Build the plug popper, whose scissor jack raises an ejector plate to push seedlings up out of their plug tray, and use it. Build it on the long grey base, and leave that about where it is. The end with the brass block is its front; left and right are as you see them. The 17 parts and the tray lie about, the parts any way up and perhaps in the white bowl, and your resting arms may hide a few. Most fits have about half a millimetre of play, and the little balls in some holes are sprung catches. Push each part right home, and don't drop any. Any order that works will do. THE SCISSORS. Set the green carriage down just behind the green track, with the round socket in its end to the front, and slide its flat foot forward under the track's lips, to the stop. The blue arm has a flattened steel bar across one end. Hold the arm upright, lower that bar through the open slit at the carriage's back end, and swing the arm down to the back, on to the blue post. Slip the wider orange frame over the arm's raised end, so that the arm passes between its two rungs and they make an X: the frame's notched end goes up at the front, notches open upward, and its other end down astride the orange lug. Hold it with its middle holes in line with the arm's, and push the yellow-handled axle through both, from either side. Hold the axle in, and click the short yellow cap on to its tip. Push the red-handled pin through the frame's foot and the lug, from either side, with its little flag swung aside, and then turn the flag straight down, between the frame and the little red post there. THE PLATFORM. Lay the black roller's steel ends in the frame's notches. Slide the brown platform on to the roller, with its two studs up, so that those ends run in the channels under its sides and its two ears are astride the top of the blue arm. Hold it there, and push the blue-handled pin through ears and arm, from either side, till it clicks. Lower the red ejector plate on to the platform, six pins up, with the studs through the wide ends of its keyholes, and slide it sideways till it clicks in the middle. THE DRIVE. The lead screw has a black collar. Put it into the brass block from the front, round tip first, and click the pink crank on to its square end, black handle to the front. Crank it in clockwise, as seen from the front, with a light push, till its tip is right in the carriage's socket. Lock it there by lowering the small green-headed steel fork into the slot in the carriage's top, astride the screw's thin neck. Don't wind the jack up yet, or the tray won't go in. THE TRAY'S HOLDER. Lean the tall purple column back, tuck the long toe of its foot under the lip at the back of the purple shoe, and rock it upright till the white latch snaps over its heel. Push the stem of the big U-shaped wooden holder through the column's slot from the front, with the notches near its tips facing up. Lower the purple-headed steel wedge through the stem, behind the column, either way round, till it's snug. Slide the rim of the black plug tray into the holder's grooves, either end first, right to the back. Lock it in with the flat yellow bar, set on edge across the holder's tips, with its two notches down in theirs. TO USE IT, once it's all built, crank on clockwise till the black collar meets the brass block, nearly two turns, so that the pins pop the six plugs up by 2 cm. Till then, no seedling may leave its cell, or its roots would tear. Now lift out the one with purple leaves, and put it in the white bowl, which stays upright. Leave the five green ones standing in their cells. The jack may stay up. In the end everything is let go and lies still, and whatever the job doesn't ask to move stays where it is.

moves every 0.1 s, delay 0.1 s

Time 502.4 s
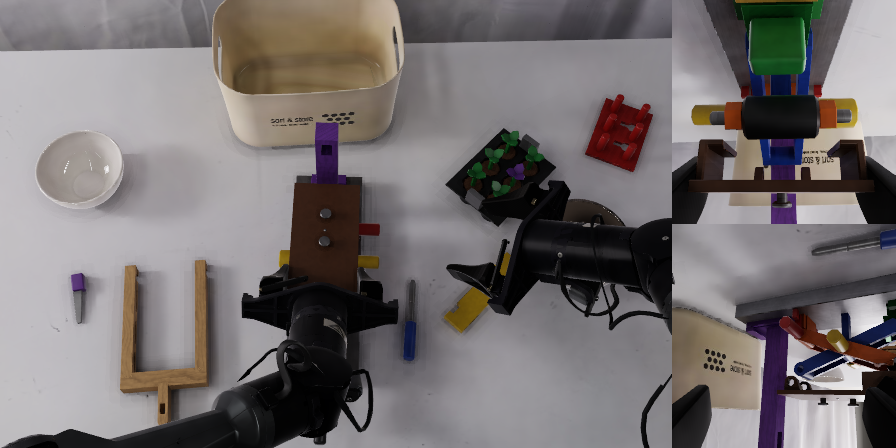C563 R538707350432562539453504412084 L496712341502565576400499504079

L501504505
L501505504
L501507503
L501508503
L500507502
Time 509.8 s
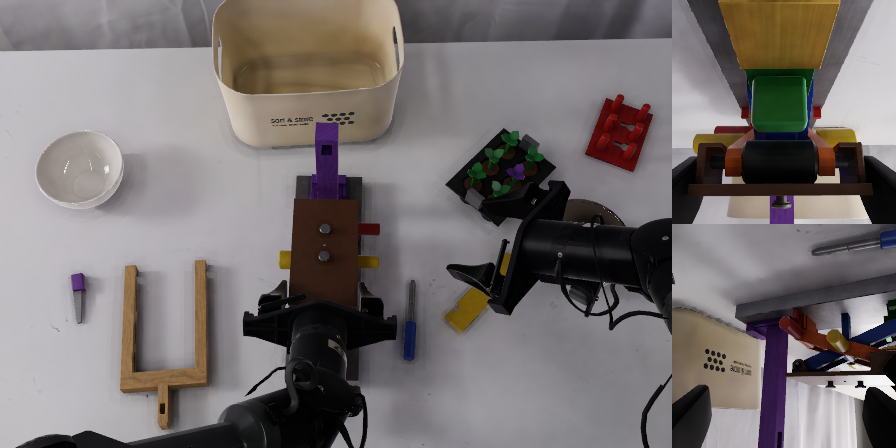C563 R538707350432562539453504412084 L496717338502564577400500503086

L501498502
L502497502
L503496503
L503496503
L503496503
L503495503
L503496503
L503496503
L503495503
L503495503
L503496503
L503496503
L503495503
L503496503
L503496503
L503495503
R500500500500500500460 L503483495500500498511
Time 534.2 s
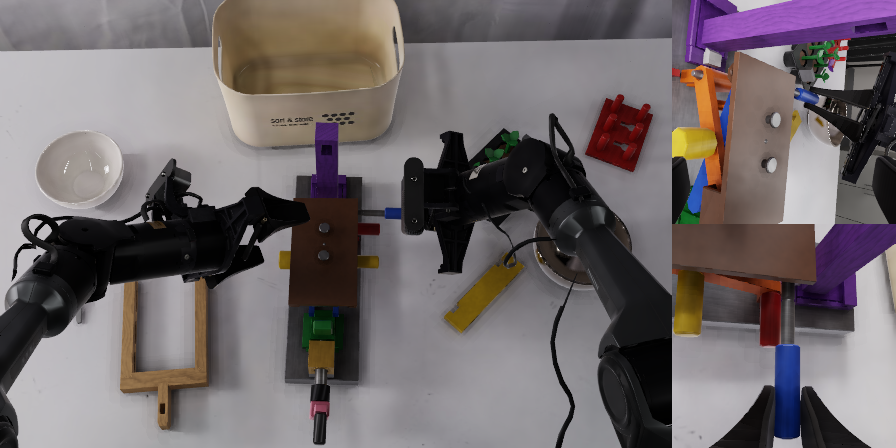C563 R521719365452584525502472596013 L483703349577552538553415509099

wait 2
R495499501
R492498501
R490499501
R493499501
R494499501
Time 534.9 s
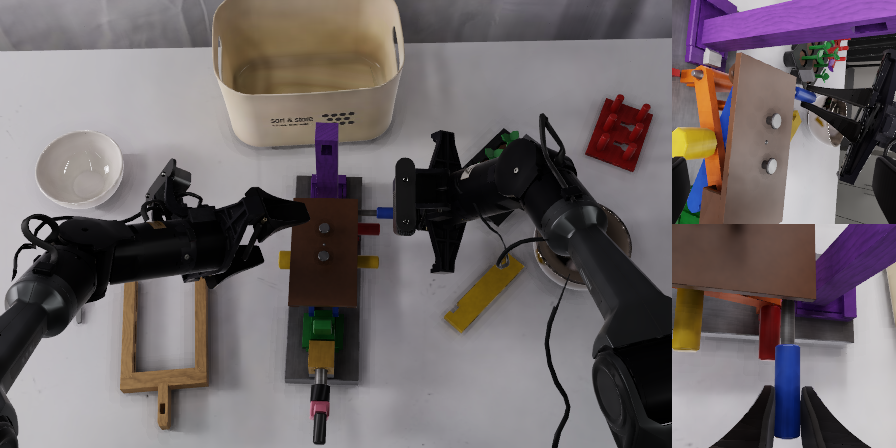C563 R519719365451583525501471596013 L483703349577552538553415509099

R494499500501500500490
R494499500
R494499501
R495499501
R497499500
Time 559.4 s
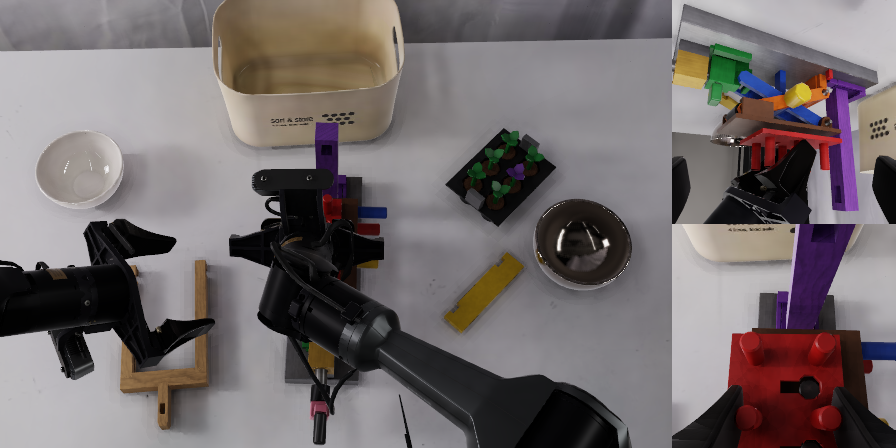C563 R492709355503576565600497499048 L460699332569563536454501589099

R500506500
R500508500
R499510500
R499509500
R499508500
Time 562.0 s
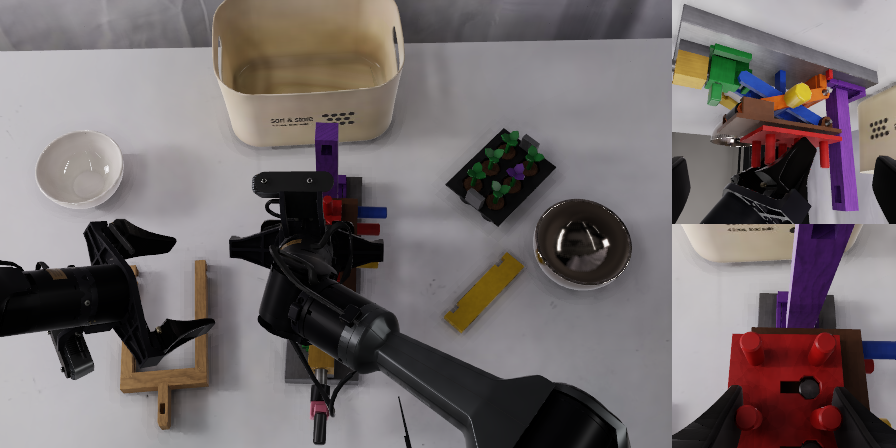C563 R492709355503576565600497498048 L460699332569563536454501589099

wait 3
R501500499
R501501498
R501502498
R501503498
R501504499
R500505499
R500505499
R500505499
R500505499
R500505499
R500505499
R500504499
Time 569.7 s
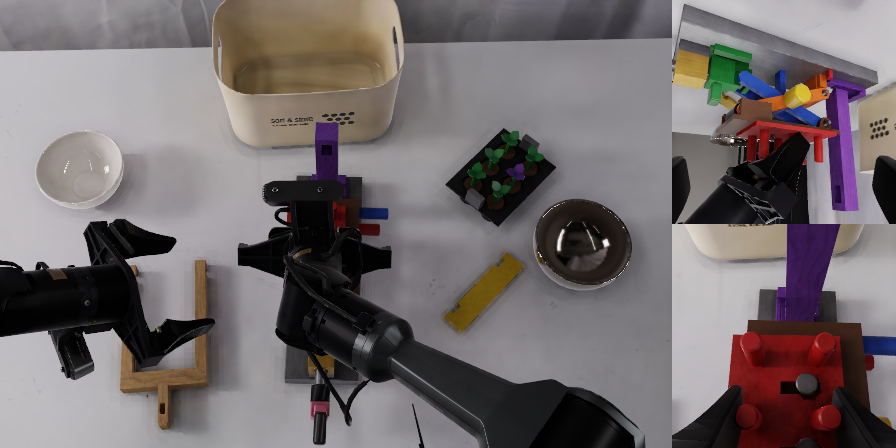C563 R494711354500575566600500500048 L460699332569563536454501589099

R504503502
R506504501
R506504501
R506504501
R506504501
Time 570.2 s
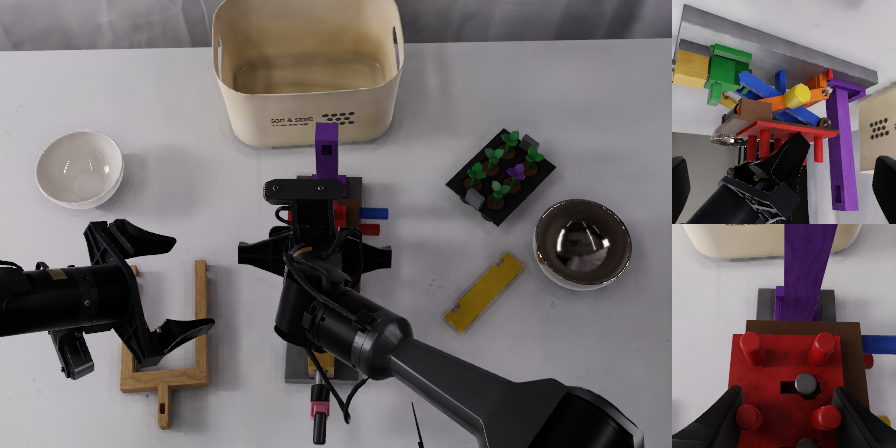C563 R494711354500575566600501499048 L460699332569563536454501589099

R506504501
R505504501
R506504501
R505504501
R505504501
R505504501
R505504501
R505504501
R505504501
R505504501
R505504501
R505503504
R505501507500501499500
R505501507
R504501506
R501501504
R500501504
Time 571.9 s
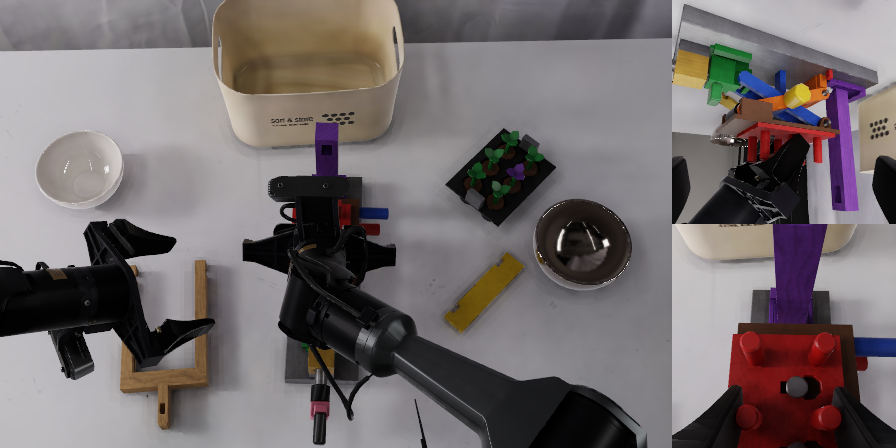C563 R495711355501576565600500499049 L460699332569563536454501589099

R499501504
R499501504
R499501504
R499501505
R499501504
R499501504
R499501504
R499501504
R499501504
R499500504
R499500504
R499501504
R499500504
R499500504
R502500503501501499500
R505500501501502498500
R506500501500502498500
R506500501
R504500501
R503499501
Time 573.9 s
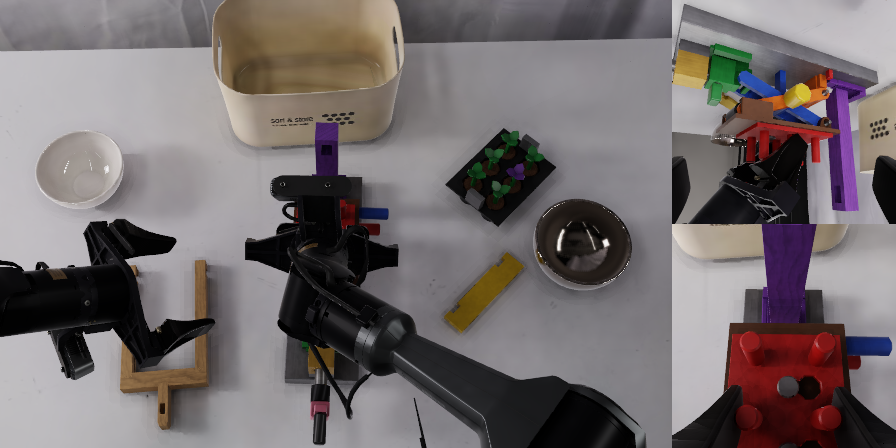C563 R496711355503576565600499497049 L460699332569563536454501589099

R502499501
R501499501501499500500
R499498501501498501500
R499498500
R498499501
R498499501
R498498501
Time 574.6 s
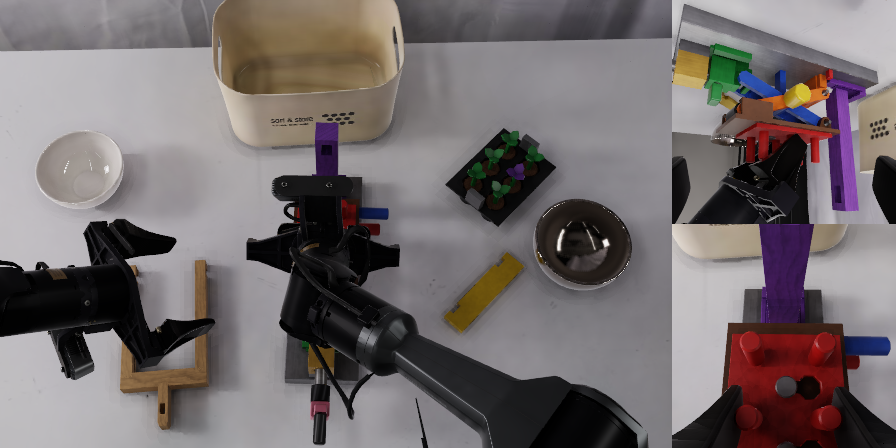C563 R496711355503576565600499497049 L460699332569563536454501589099

R498499501
R498499501
R498498501
R498498501
R498499501
R498499501
R498498501
R498498501
R498499501
R498499501501499501520
R498499501501499501520
R496496501501499501513
R492493500502497502500
R491493500502497501500
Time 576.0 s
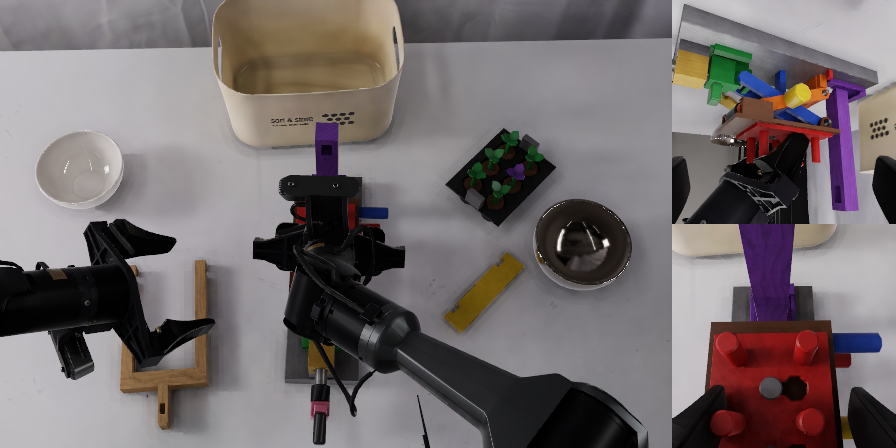C563 R498713355505577564600498495067 L460699332569563536454501589099

R491493500502497501500
R491493500502497502500
R491493500502497502500
R491493500502497501500
R491493500502497501500
R491493500502497502500
R491493500502497502500
R491493500502497501500
R491493500502497501500
R491493500502497502500
R491493500502497502500
R491493500502497501500
R491493500502497501500
R491493500502497502500
R491493500502497502500
R488480498502497501506 L500503500503506505495
R485467496502497501506 L500507500505512510495
R484456491499497506500 L500510500508517514493
R482447488498497513500 L500510500510520515493
R482449486495498519500 L501510499510521515493
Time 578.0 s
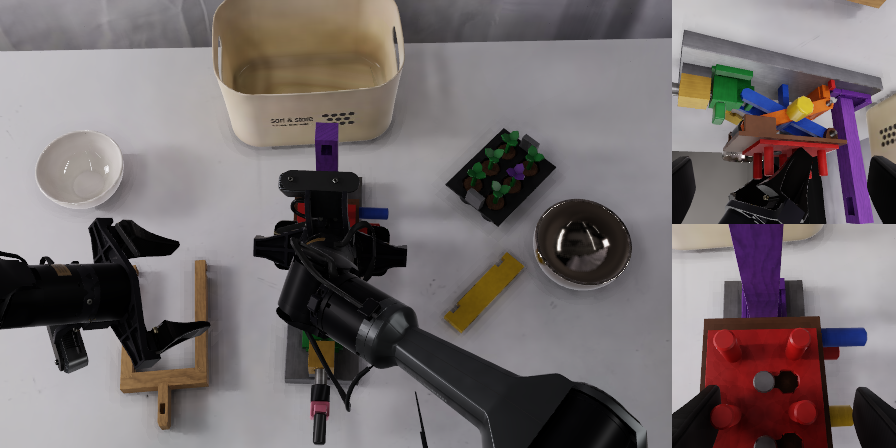C563 R499710353508580559600496492073 L459702332566568531463494593092

R483451487494500523500 L501510499510522515493
R484456487493500525500 L501510500509522515493
R484459487493500526500 L500509500509522514493
R483459488494499526500 L500509500509522514493
R483457488495499527500 L500509500509523514493
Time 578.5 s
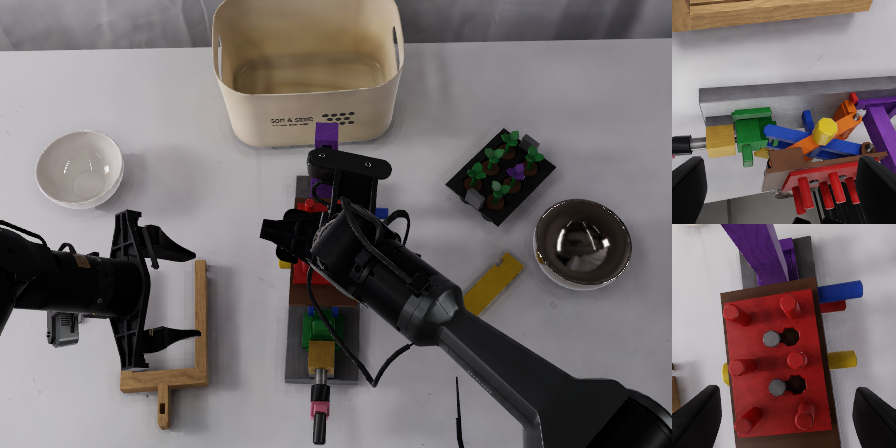C563 R499702346491590542597517483073 L459707332560577521491480598080

R484456488495499527500 L500509501509523514493
R485457487495499527500 L500509501509523514493
R486459487495499526500 L499509501509523514493
R487460487495500525500 L499509501509523513493
R487460487496500525500 L499509501508524513493
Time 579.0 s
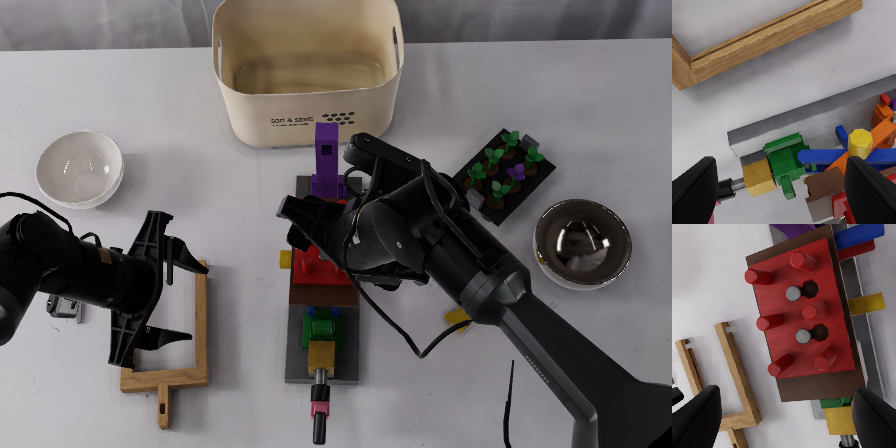C563 R498695341465590525587541472073 L459711331550586512524473593067

R488460487496500526500 L499509502508524513493
R489460487497501526500 L499509502508524513493
R490460487497502526500 L499509502507524513493
R490460487498502525500 L499508502507524513493
R490460488498503525500 L499508502507524512493
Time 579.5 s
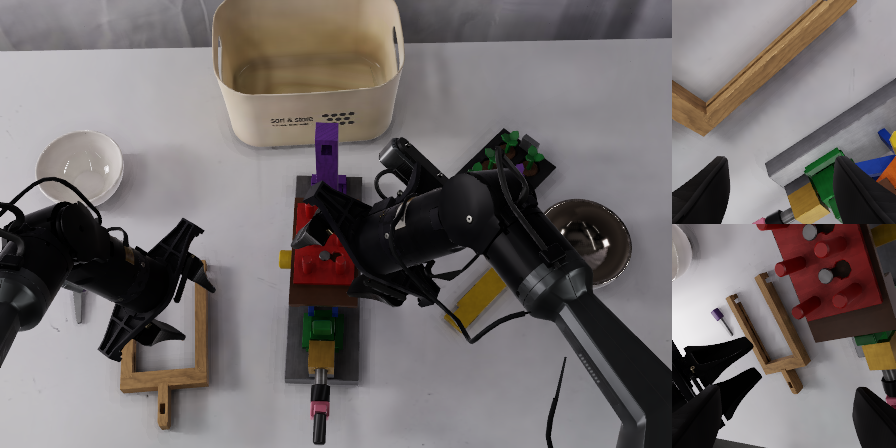C563 R497689334440579512570559458073 L458716331538592505555473579055

R491460488498503525500 L499508503507524512493
R492461488498504525500 L499508503506524512493
R493461488499505525500 L499508503506525512493
R493462488499506525500 L499508503506525512493
R494464490500506523500 L499507504505523512493
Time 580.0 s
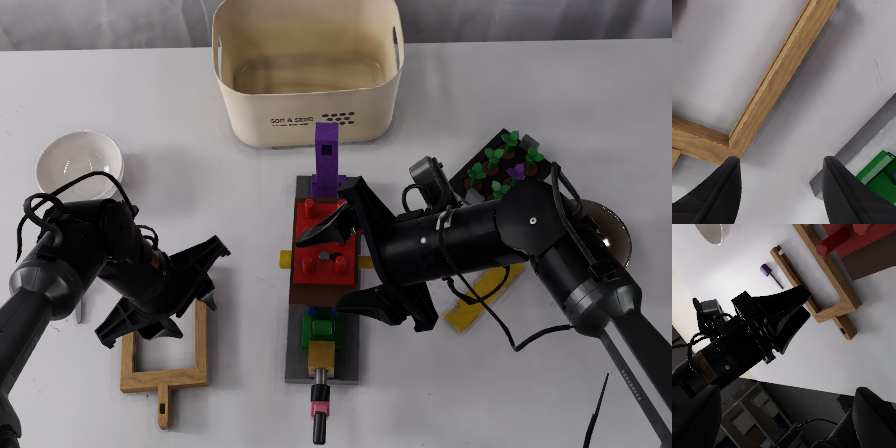C563 R496681329419559506545569443073 L458720331524597500580480557042

R495466492501505520500 L499505504505521510493
R496469493502505516500 L499504504504518509493
R496473495504503511500 L500501504503512506493
R496477497506502506500 L500502504503514507495
R496481499507501503500 L500503504504517508500
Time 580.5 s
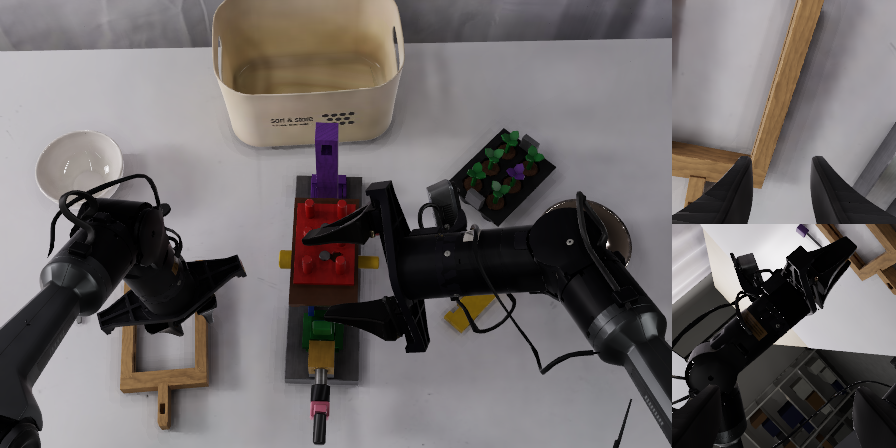C563 R495676326409540508525571434073 L457723331513599498592489537030

R497483500508501501500 L500503504503516507500
R497483500508500501500 L500504504503517508500
R497483500508500501500 L500504505503519509500
R497483500508501501500 L501503505503516507500
R497483500507501501500 L500500505503511505500
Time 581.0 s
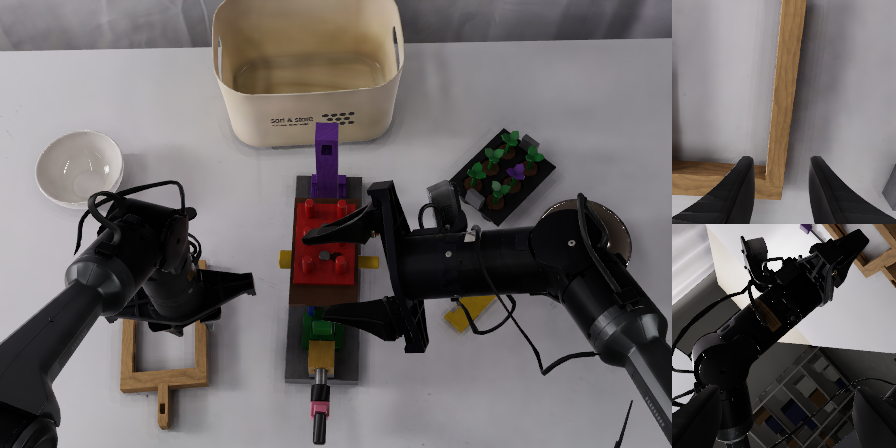C563 R495676325408539508525571434073 L457726331503600497598498517029

R497483500507501500500 L500498505503506502500
R497483500507501500500 L501497505503504501500
R497483500507501501500 L501497505502503501500
R497483500508500500500 L501496504502502501500
R497483500508500500500 L502496504502502501500
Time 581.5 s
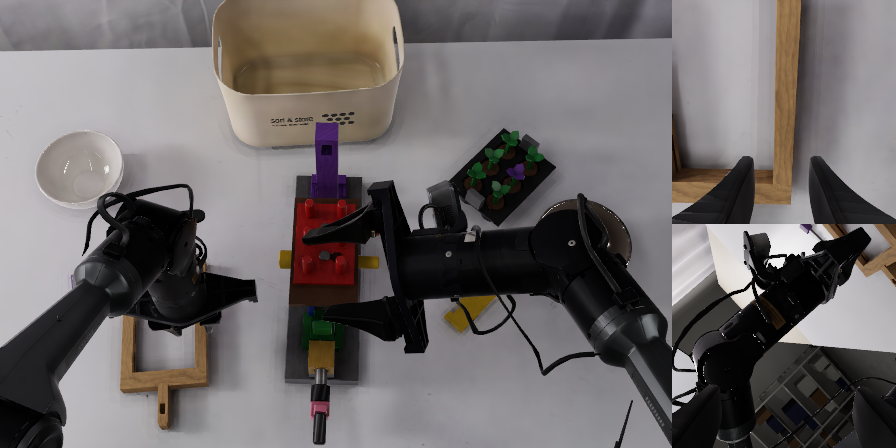C563 R495676325408539508524571434073 L457727331500600497599500512029

R497483500508501500500 L502496504502502500500
R497483500508500500500 L502497505503503500500
R497483500508500500500 L501497505503503500500
R497483500508500500500 L501497505503502500500
R497483500508501500500 L501497504502502500500
R497483500508501500500 L501497504502502501500
R497486500507500500500 L501497504502502501500
R497488501506501500500 L501497505503502500500
R497489501506501500500 L502497505503502500500
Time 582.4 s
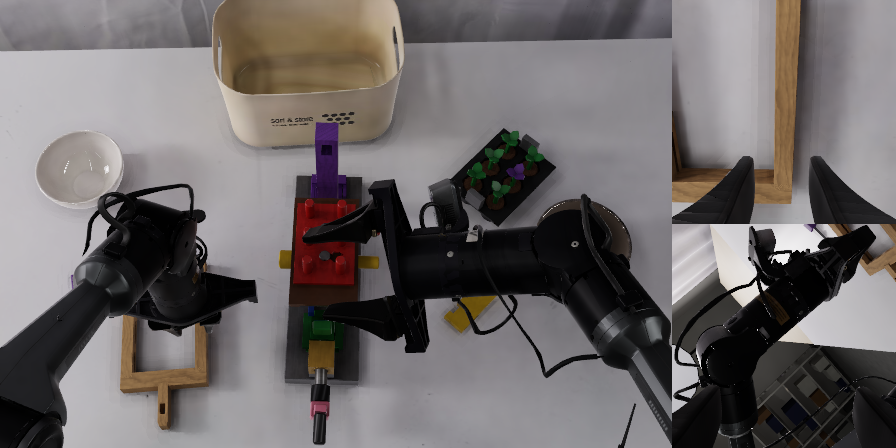C563 R495674325408539509524572435073 L457727331500600497599500512029

R497489501506501500500 L502497505502502500500
R497489501506501500500 L501497504502502500500
R497489501506501500500 L501497505503502500500
R497489501506501500500 L501497505503502501500
R498491502505501500500 L501497505503502501500
R499494502503500500500 L502497504502502500500
R500497501 L502497504502502500500
L502497505503502500500
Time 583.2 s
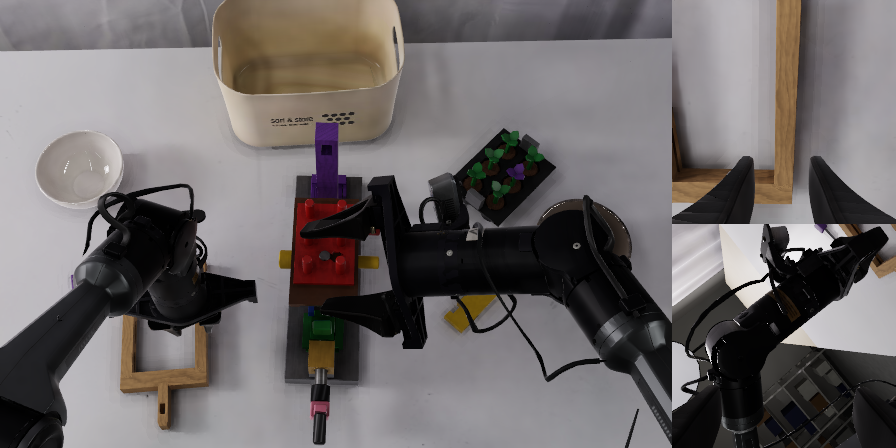C563 R495672326408538511523575438073 L456727331500600497599500511029

L501497505503502500500
L501497505503502500500
L502497504
L502497504
L501497504
L501497504
L501497504
L501497504
L501497504
L501497503
L501497503
L501497503
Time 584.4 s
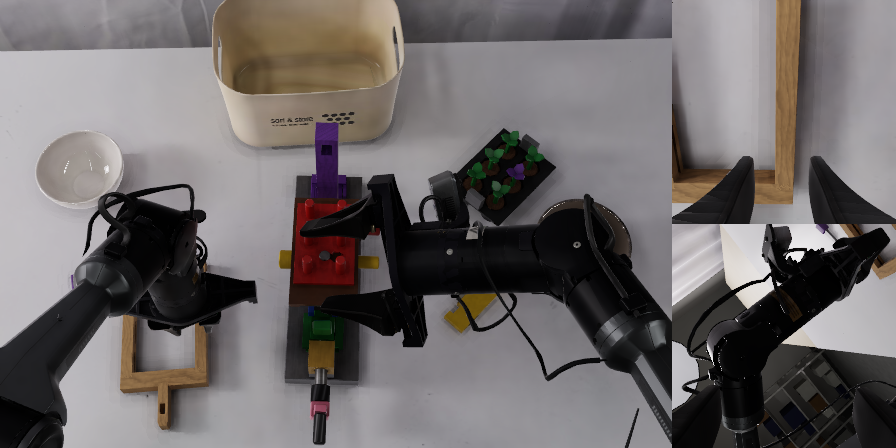C563 R495671326408538511523575438073 L456727331500600497599501511029

L502497503
L502497503
L501497502
L501497503
L501497503
L501497503
L501497503
L501497503
L501498503
L501498502
L501499502
L501499502
L501499501
hold
L501511501
L501521502
L501527500
L499528498
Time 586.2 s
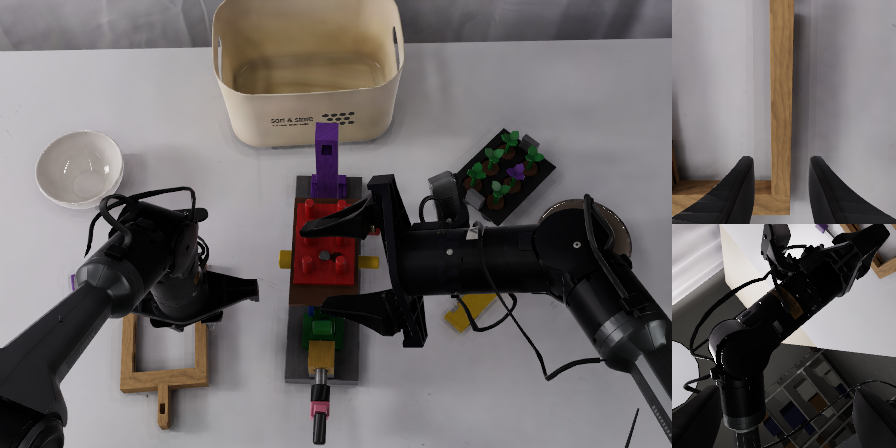C563 R495671326408538511524575438073 L457728332500600500600500510029

L499525497
L499521497
L499518497
L499517496
L499516496
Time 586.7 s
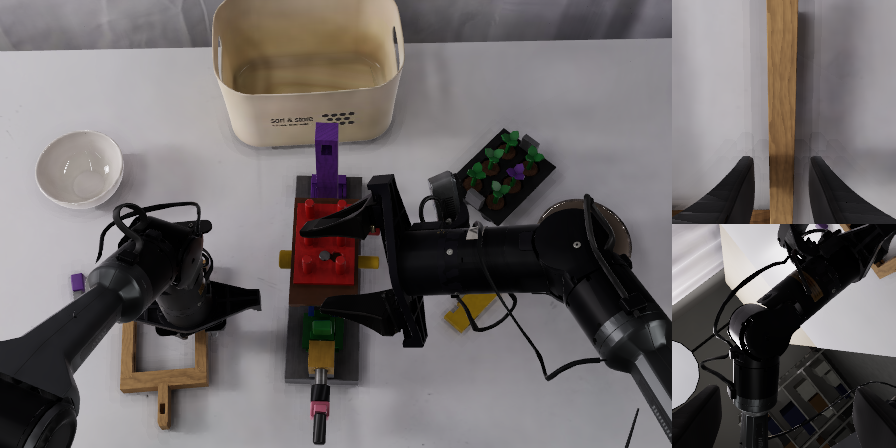C563 R495671326408538511524575438073 L457735332500600501600500510029

L499515496
L499515496
L499513496
L499511496
L499508496
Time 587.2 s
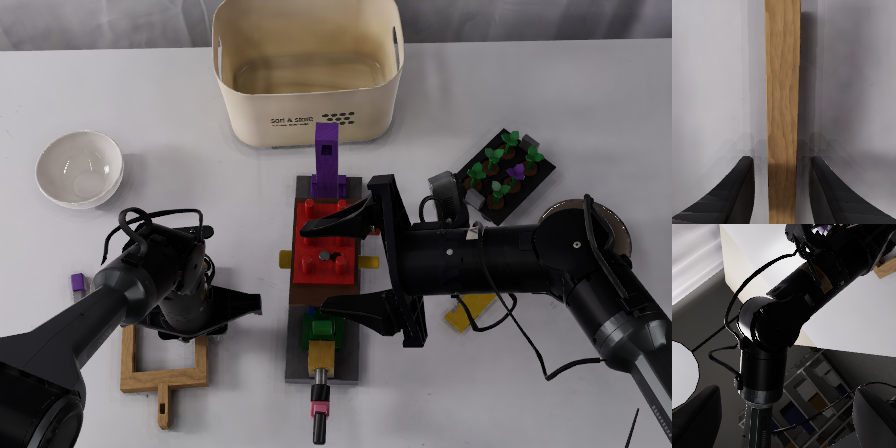C563 R495671326408538511524575438073 L457739333500600501600500510029

L499507495
L499506495
L499506495
L499506496
L499506496
L499506495
L499506496
L499506496
L499506496
L499506495
L499506496
L499505496
L499504497
L500504497
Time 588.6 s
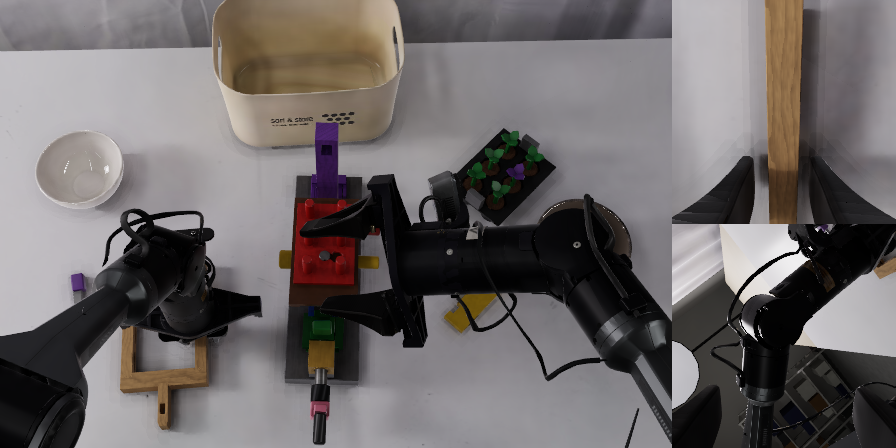C563 R495671326408538511524575438073 L457740332500600500600500509029

L500504497
L499504497
L499503497
L499503497
L499503497
L499503497
L499504497
L499503498
L500502499
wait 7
L500500500500500500472
L500500500500500500472
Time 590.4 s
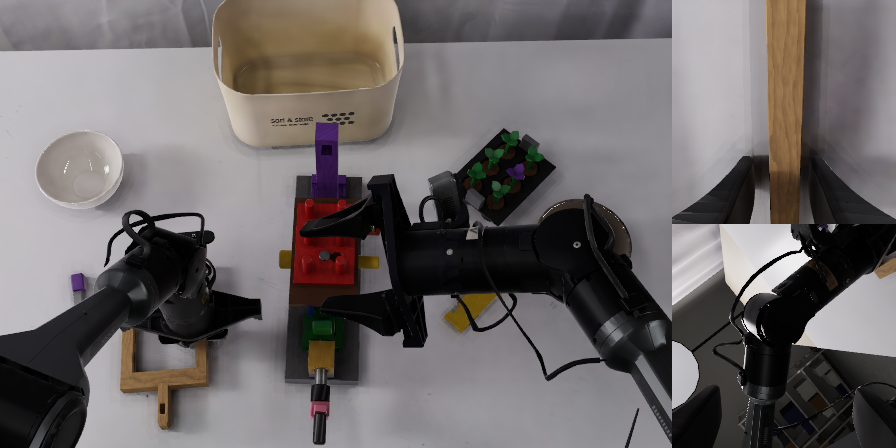C563 R495671326408538511524575438073 L457741332500600499600500509022

L500500500500500500485
L500500500500500500488
L500500500500500500488
L500500500500500500488
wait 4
R499500500500500500494 L500485499502501500490
R500501500500500500494 L500470498503503500490
R500500500501500500488 L499465498503503500490
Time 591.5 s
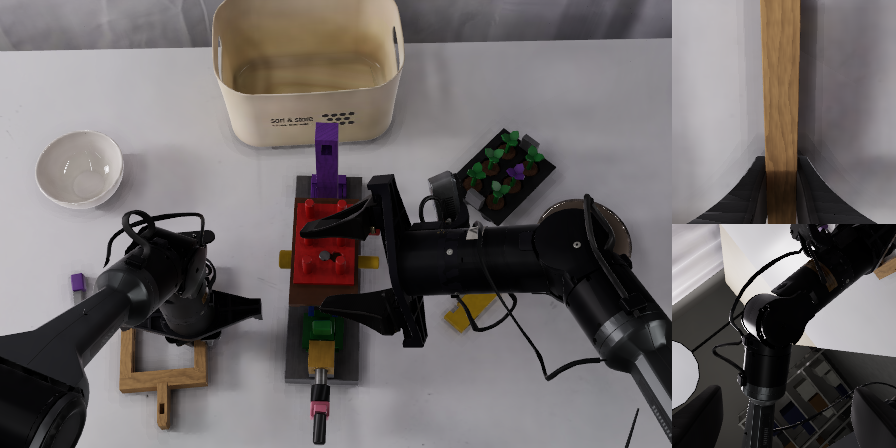C563 R495671326408538511524575438070 L457739332500600500600500509014

R500500501500500500488 L498469496507508501490
R500500500500500500488 L498476495512513501490
R500501500500500500488 L498480493516517501490
R500501500500500500488 L499482495518519500490
R500501500500500500488 L500481496519519500490
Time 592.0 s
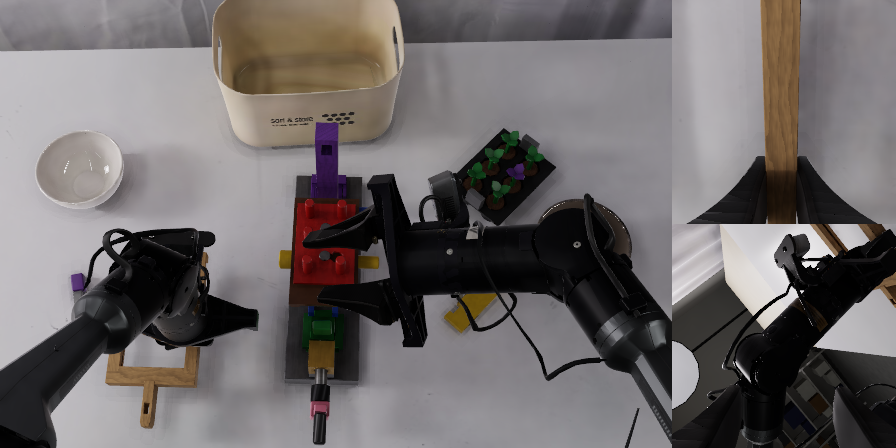C563 R495671326408538511523575438048 L456730328500599512600501495014

R500501500500500500488 L501481497519519500490
R500501500500500500489 L502481497519519500490
R500501500500500500493 L503481497519520499490
L504480497519520499490
L505480497519519499490
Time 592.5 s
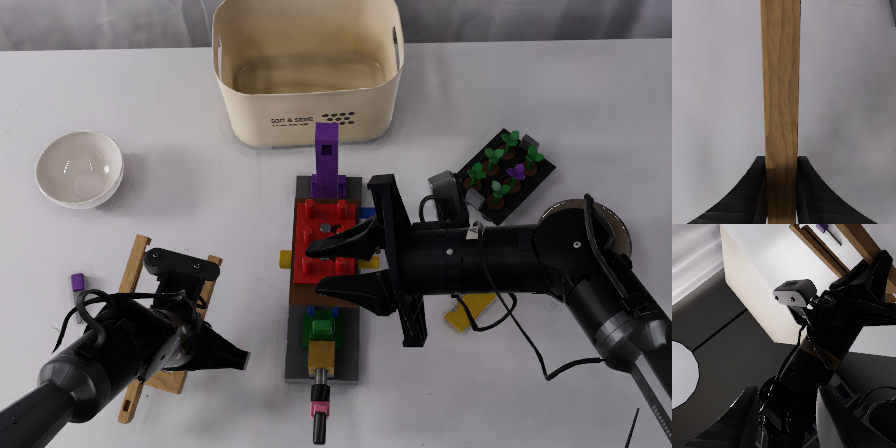C563 R495671326408538511524575438031 L457724325505594534595505470014

L506480497520519499490
L506479497520519499490
L508479497520519499490
L509478497520519499490
L511478496520519498490
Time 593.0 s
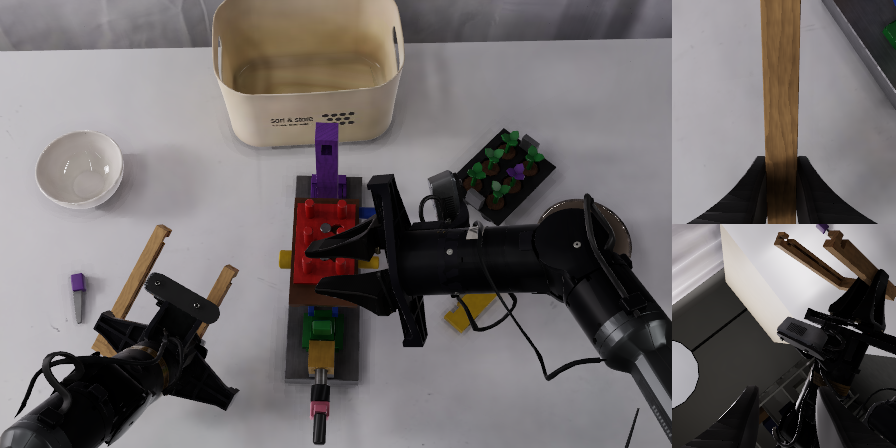C563 R495671326408538511524575439031 L458719323516584552585515449014

L511478496520520498490
L513478495520520498490
L514477495520519498490
L515476495520518497490
L517475494520519497490
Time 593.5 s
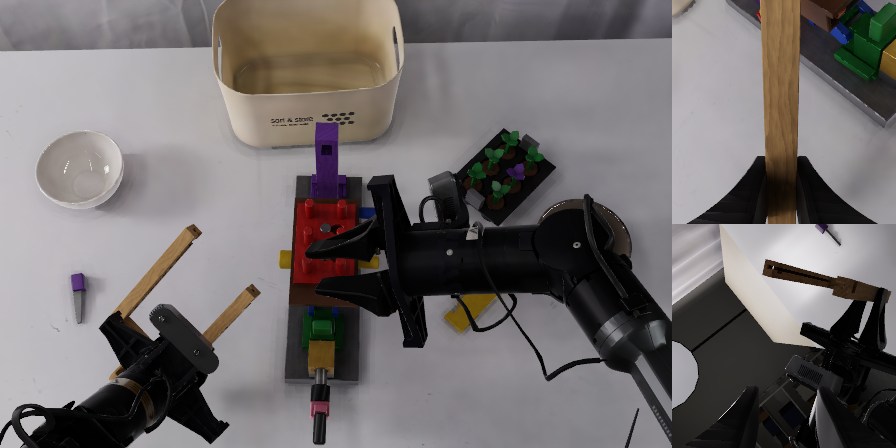C563 R495671326408538511524575439031 L462713320532570564569529434014

L518475494521519498490
L519475493520519497490
L520475493520518496490
L521474493520518496490
L522474492520519497490
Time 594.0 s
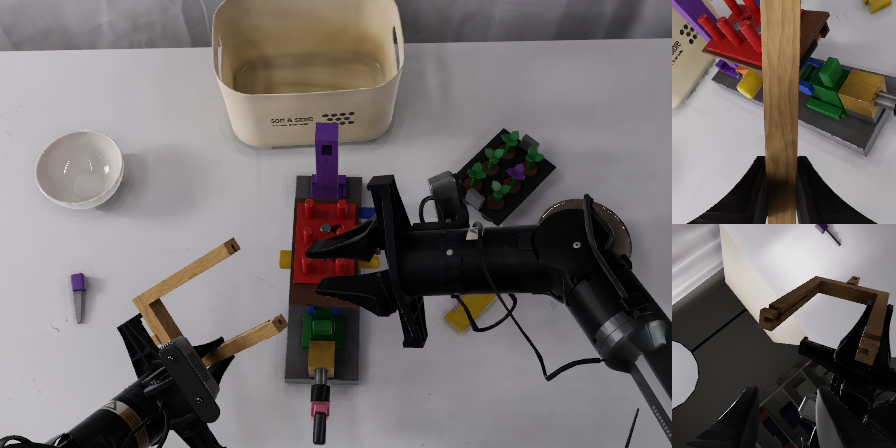C563 R495671326408538511524575439031 L469706317550553568551545427014

L523473492520519497490
L524473491519519496490
L525474490519519496490
L524477491517518496490
L521481492515516496490
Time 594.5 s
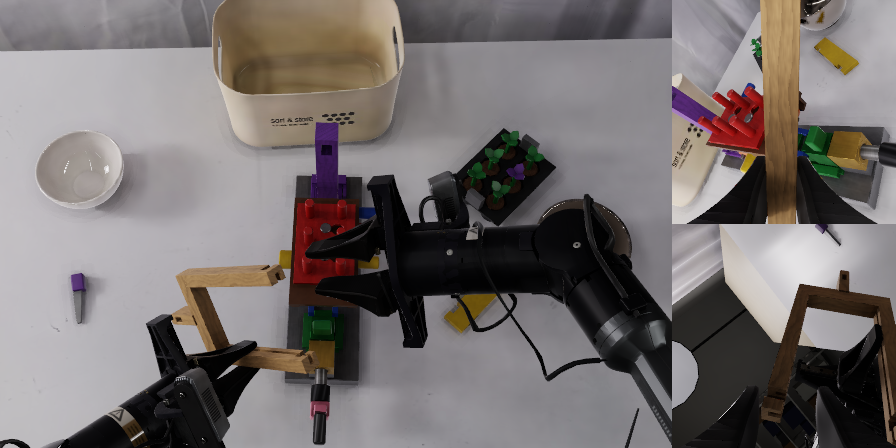C563 R495671326408538511524575439031 L479698313569535563533562429014

L518483494513513496490
L512486497509508496490
L510487498507506496490
L508487499506506497490
L509487499507506497490
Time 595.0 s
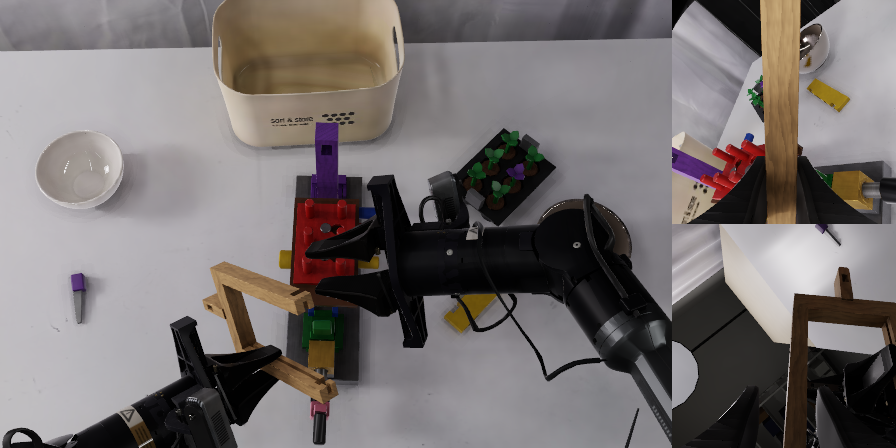C563 R495671326408538511524575439031 L484695311579527555524570433014

L509486500507506496490
L509485500507506496490
L509485500507506496490
L508486501506505496490
L505488502504503497490
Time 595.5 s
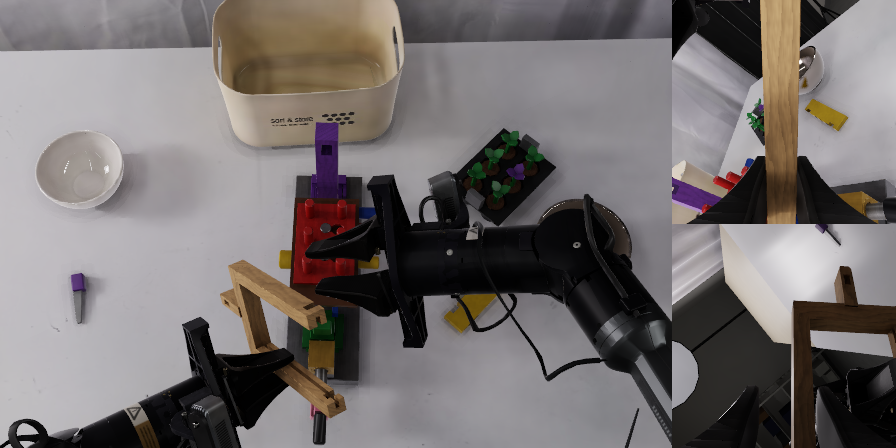C563 R495671326408538511524575439031 L488693309584522550519574435014

L503489503503501497490
L501491504503500498490
L501491504502500497490
L501491504502500497490
L501491504502500497490
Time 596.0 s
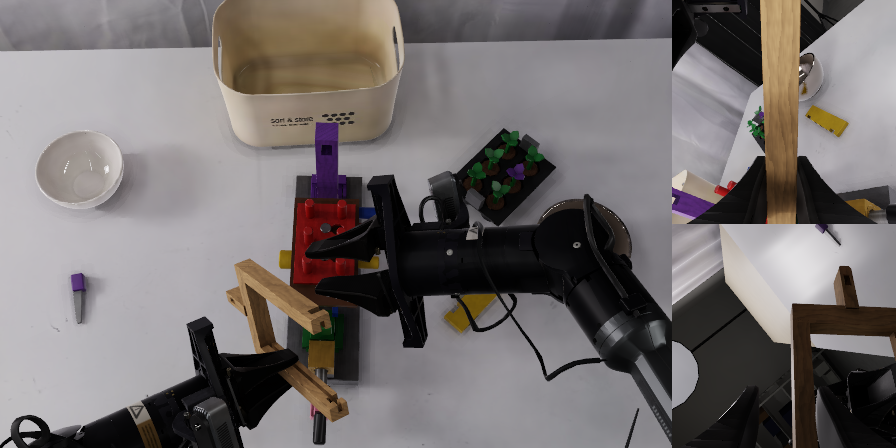C563 R495671326408538511524575439031 L489693309585521549518575436014

L501491504502500498490
L501491504502499498490
L501491504502499498490
L500492504502499498490
L500492505502499498490
L500492505502499498490
L500491504502499498490
L500491504502499498490
L500492504502499498490
L500492505502499498490
L500492505502499498490
L500491505501499497490
L500491504501499497490
L500492504501499497490
L501492504
L501491504
L501491504
L500492504502499498490
L500492504502499498490
L500492504501499497490
L500491504501499497490
L500491504501499497490
L500491504501499497490
L500492504501499497490
L500492504
L501492503
L500492504
L500492504
L501492503
L501492503
L501493503
L500493504
L500492504
L500493503
L501493503
L501493503
L501493503
L500493503
L500493503
L500494503
L500494503
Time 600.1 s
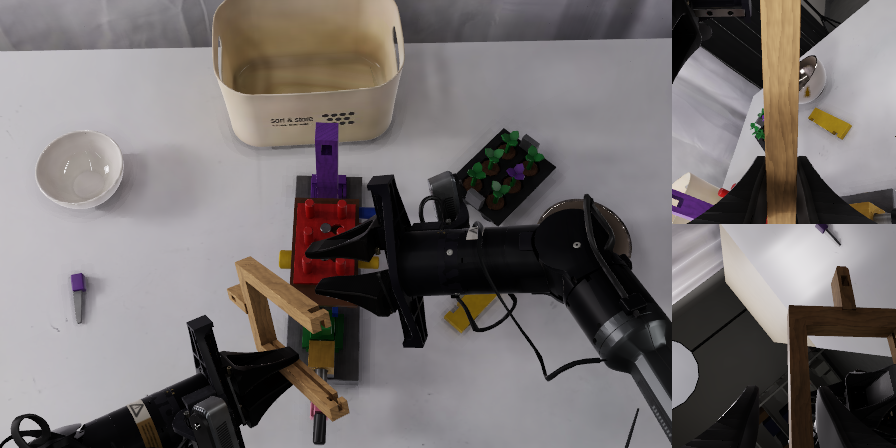C563 R495671326408538511524575439031 L489692309585520549518575437014

L500495502
L500495502
L500495502
L500495502
L500495502
L500495502
L500496502
L500497501
L500498501
hold
